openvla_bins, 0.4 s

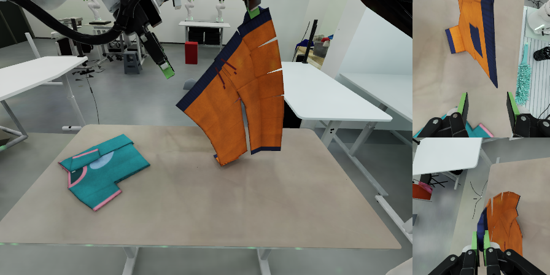R 109 -301 461, 45 29 85, 25 87 -42, 12. L -99 -168 505, 47 76 46, 17 43 -89, 53. Camera 578, 3 -79 -61

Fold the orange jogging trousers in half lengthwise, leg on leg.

128 128 128 128 128 128 1 145 147 127 123 111 123 169
